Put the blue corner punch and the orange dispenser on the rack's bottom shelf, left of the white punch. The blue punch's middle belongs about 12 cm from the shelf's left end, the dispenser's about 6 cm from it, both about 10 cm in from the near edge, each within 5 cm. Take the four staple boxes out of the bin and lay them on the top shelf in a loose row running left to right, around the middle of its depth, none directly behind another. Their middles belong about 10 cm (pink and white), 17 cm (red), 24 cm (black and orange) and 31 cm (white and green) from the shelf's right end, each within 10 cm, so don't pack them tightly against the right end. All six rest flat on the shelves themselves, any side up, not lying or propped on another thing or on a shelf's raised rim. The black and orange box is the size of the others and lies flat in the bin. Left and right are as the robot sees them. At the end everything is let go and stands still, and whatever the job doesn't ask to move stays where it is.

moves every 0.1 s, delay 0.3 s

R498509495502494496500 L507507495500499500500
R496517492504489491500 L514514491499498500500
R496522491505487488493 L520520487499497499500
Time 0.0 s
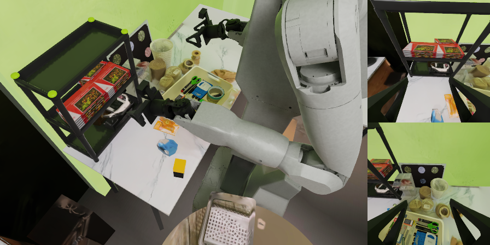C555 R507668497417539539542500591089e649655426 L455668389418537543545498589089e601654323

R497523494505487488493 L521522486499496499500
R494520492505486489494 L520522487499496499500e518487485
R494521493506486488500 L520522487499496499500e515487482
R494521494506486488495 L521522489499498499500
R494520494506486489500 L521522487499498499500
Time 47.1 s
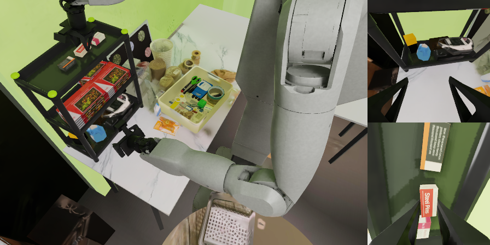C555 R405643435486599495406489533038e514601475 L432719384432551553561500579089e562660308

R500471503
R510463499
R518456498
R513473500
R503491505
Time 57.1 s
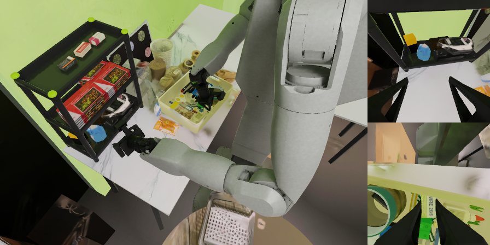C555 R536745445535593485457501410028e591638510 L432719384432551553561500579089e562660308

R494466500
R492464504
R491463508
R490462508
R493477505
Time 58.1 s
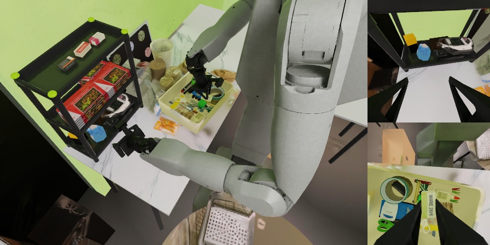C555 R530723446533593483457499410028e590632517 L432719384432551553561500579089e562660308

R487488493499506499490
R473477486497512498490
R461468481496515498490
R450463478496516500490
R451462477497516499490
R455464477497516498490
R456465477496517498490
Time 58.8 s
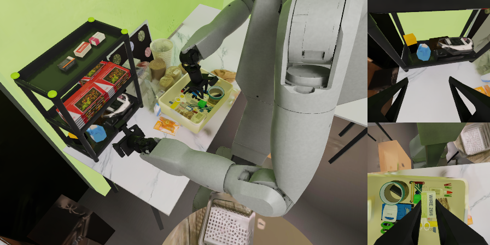C555 R522716440534590474441499419028e586632516 L432719384432551553561500579089e562660308

R455464478496517499490
R456464479496516498490
R456464478496516498490
R455464477497517498490
R456463476497517498490
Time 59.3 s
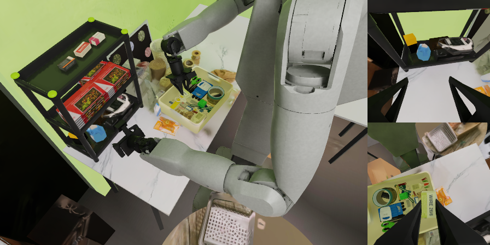C555 R500698429527587459419498442028e574633510 L432719384432551553561500579089e562660308

R456463476496516499490e471495487
R456462476496516499490e471494487
R453462479497516499490
R453461478497516499490
R455462476499515500490
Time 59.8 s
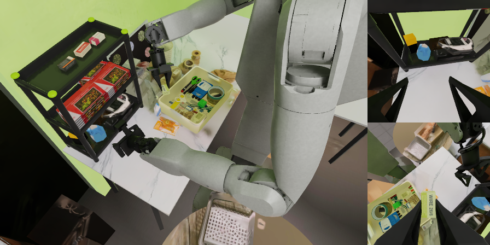C555 R479681419518583447405501469028e562633503 L432719384432551553561500579089e562660308

R457462476500513501490
R456461476501512501490
R454460476502513501490
R453460477502513502490
R454459476502512502490
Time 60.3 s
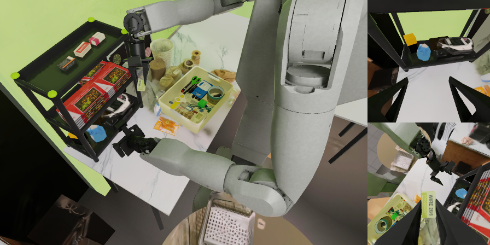C555 R455662407503582443400503499028e546630493 L432719384432551553561500579089e562660308

R455460477502512501490
R455460477503513501490
R455459478504512501490
R454459479504511501490
R454460486506510500490
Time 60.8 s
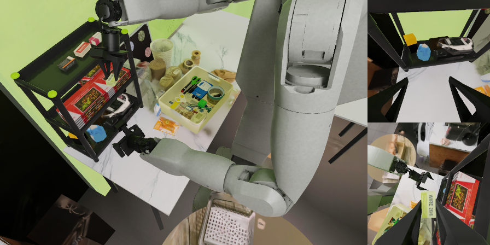C555 R433645397490585448403503524028e529621480 L432719384432551553561500579089e562660308

R456462494509509498490
R461471500509506498490
R466478502507505499490
R470491503505505500490
R473503504503504499490
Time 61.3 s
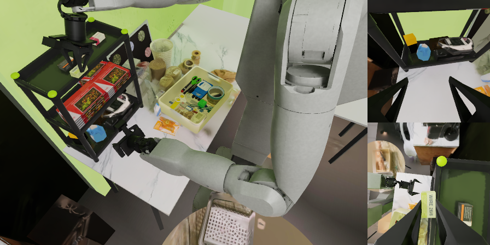C555 R411628393484591461409502541028e513605466 L432719384432551553561500579089e562660308

R475512505502504499490
R475514506501504500490
R476514505500504501490
R476513505500504501490
R476512505500504501490
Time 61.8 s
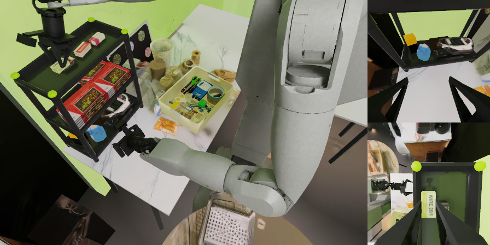C555 R399630396484593467412502548028e506595456 L432719384432551553561500579089e562660308

R477513504500504500490
R485515499
R491514499
R494505501501500501515
R495500505501501501515
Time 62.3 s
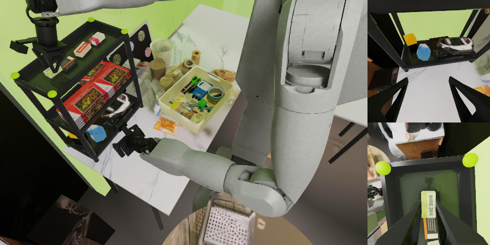C555 R388640400481593468416502555028e503590444 L432719384432551553561500579089e562660308

R496496502501500501511
R498496501
R498486501
R498473501
R503459501498500502510
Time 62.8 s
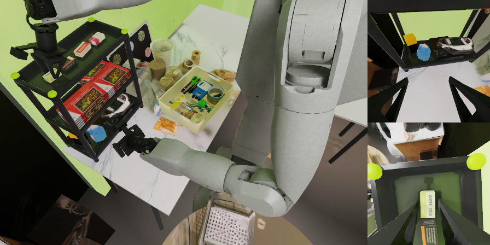C555 R387643399481593469416501555041e502585445 L432719384432551553561500579089e562660308

R510452502496500503510
R514452508495500504516
R513455513496501504512
R512462511497501503514e506489539
R511466506497500503509e505488530
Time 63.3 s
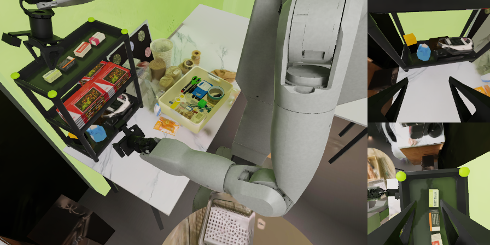C555 R390627396480591465415502553053e502582454 L432719384432551553561500579089e562660308

R506477503
R502492501
hold
hold
hold
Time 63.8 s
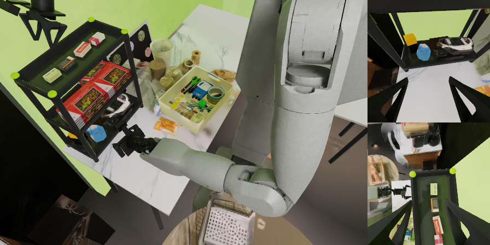C555 R394611400475588460416501554069e505578469 L432719384432551553561500579089e562660308

hold
hold
hold
hold
hold
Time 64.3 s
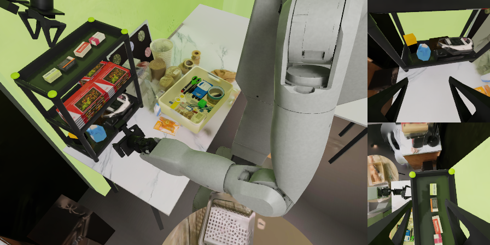C555 R394611400475588460416500554069e504578469 L432719384432551553561500579089e562660308

hold
hold
hold
hold
hold
